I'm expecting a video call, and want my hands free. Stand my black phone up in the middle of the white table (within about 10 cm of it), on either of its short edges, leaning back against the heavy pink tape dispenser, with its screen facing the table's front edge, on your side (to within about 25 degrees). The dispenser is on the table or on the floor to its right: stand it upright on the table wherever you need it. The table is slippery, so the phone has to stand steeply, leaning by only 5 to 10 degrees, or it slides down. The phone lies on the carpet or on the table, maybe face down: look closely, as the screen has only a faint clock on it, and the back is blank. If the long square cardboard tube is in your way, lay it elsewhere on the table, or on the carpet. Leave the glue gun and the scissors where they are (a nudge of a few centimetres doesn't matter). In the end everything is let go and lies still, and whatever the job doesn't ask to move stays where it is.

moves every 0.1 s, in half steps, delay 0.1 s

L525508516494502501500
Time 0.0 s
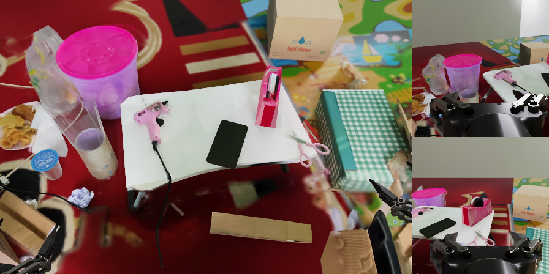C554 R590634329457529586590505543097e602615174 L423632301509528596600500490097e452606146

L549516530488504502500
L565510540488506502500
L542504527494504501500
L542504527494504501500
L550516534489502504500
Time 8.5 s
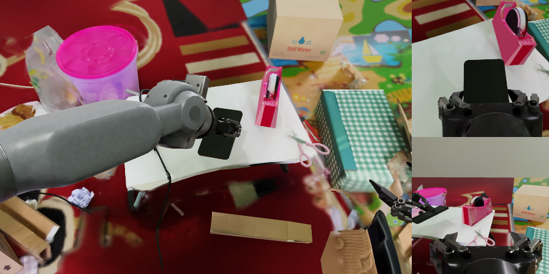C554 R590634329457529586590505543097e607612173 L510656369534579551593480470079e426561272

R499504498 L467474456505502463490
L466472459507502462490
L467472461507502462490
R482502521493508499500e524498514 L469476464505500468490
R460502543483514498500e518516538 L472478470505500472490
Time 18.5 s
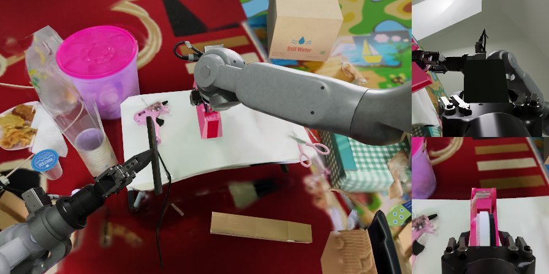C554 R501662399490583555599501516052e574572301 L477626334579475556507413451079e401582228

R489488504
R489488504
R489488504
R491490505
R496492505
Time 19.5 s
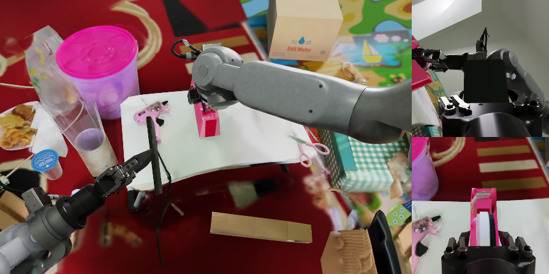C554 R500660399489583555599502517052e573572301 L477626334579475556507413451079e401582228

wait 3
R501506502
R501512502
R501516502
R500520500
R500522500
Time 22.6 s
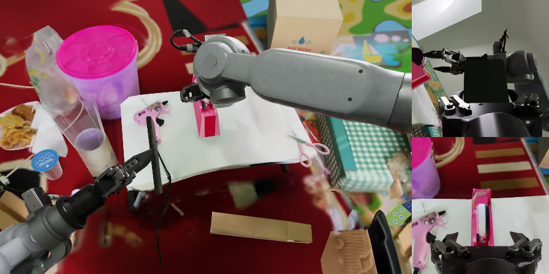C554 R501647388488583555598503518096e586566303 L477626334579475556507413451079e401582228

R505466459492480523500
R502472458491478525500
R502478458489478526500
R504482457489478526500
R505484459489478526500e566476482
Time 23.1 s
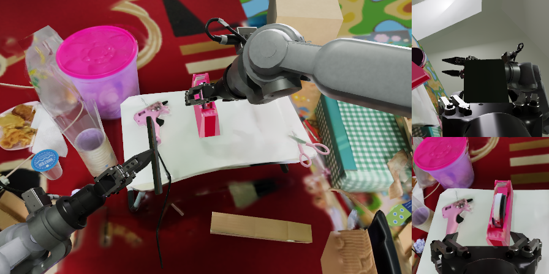C554 R499640376459581542590526536096e606564299 L477626334579475556507413451079e401582228

R505484459491478525500e558470484
R508486461492478523500
R506488458490478524500
R504486457488478525500
R505486459488478525500e528480489
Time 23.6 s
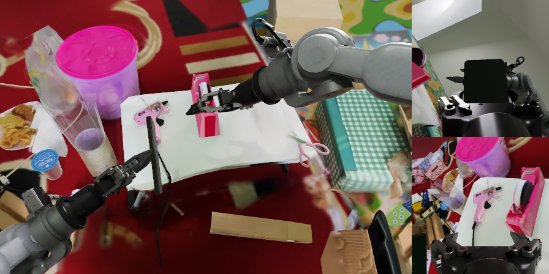C554 R498636365436572525573548548096e618561295 L477626334579475556507413451079e401582228

R505484463490478524500e519474494
R510490465492478523500
R507492459490478524500
R506492460488480525500
R504490461488480525500e490488508
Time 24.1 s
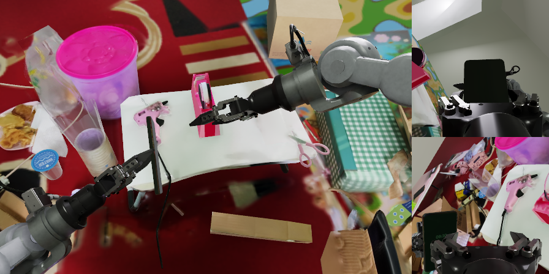C554 R497631352415553500544570557096e623559293 L477626334579475556507413451079e401582228

R504492461489478522500e481484515
R501496461491476521500
R495494462490478524500
R488496461488478525500
R481496465489480522500e446516523
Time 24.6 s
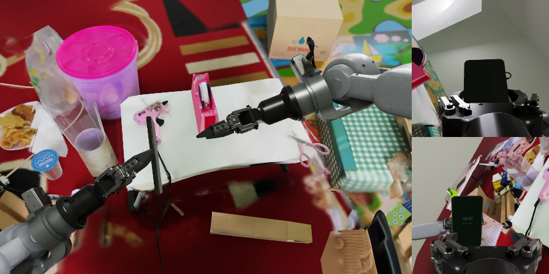C554 R497627340408531477514583555096e618561295 L477626334579475556507413451079e401582228

R485500481495488512500e458500519
R483506489497490506500
R477500492498492508500
R474504489498492508500
R480504488497494506500
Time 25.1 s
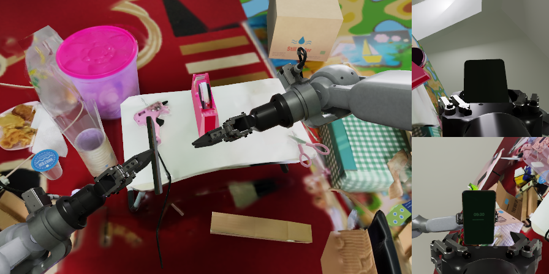C554 R492627335408519466499586551096e609564298 L477626334579475556507413451079e401582228

R484504495498494505500
R485500493498494505500e469500510
R483502493500496504500e469498510
R486504492499494503500
R489500497
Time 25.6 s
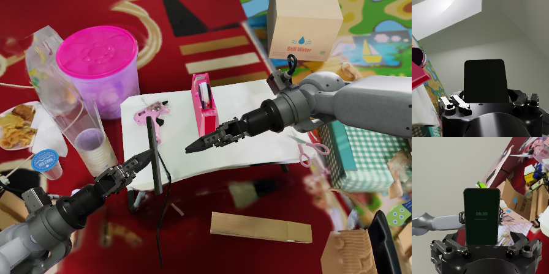C554 R489627333409513462492587549096e602566300 L477626334579475556507413451079e401582228

R493500499
hold
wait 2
R475504488
R457506480
R458500477497498504500
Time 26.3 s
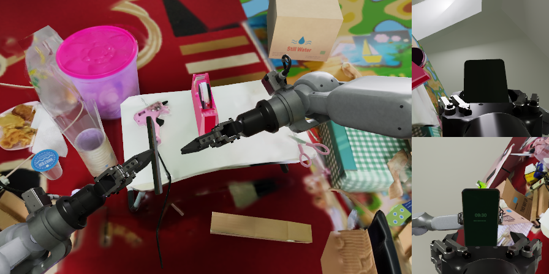C554 R487628333409514461492587549096e600567300 L477626334579475556507413451079e401582228

R465498482
R468502488
R472500490
R475498488
R485498493
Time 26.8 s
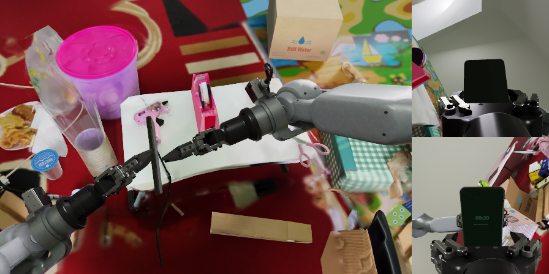C554 R478629328409512460491587548096e596569301 L477626334579475556507413451079e401582228

R487498493
R485500494e487492505
R483498493e485492506
R486502492
R488498495
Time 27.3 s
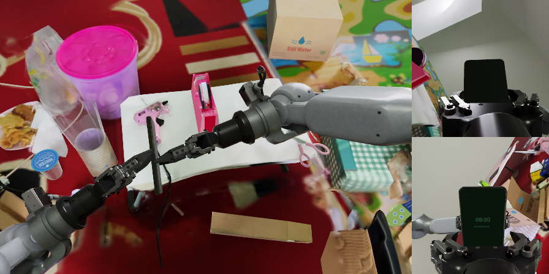C554 R475629327409512460490587548096e594568301 L477626334579475556507413451079e401582228

R489498497
R494498497500498500460
R496496500500498500460
R498498501500500500460
R498498501502500499460
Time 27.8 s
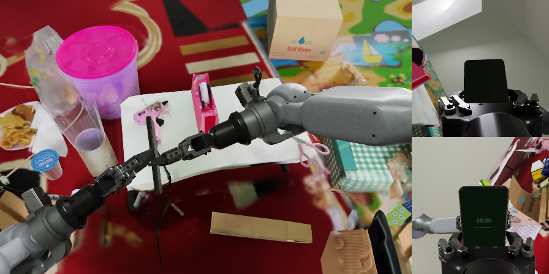C554 R473629326409512460490587548079e593568301 L477626334579475556507413451079e401582228

R498498501502500499460
R501498502500500500460
hold
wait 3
L500502500500500500519
L500502500500500500519
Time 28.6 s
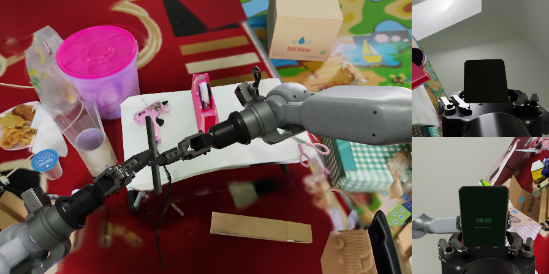C554 R473629326409512460490587548079e593568301 L477626334579475556507413451079e401582228

L500500500500500500516
L500500500500500500506
hold
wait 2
R516498509 L476508481
R533498518 L451516465
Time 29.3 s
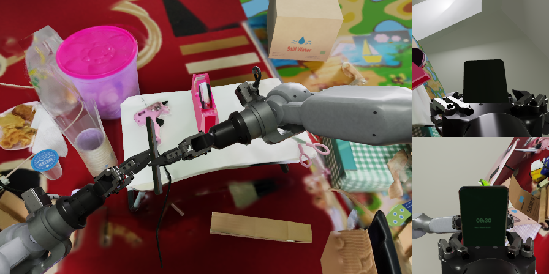C554 R474629326409512459490587548079e594568301 L476625333579474556506413451096e401582227

R531502519 L454520470
R526508522510514492490 L460520481
R523512526516524487490 L459518484
R529506523517526486490 L459526500490502515500e490492482
R524506519517526486490 L467526516481506528500e481472481
